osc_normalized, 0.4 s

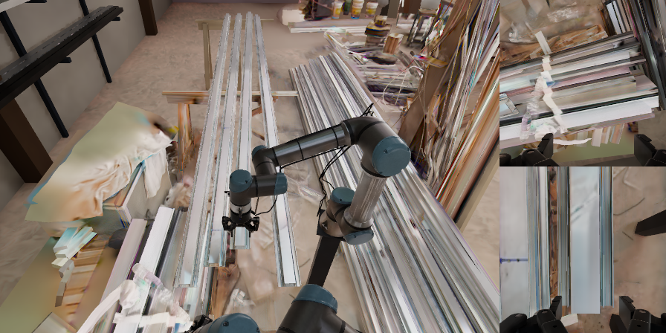R 384 -54 967, 0 0 -100, -96 -27 0, 66. L 369 434 1175, 48 -1 -88, 2 100 -1, 88. Camera 167 571 1920, 21 -72 -67, -96 -29 1

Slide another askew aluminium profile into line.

[0.000, -0.002, -0.038, 0.000, 0.000, 0.000, -0.49, 0.000, 0.000, 0.000, 0.000, 0.000, 0.000, -1.00]
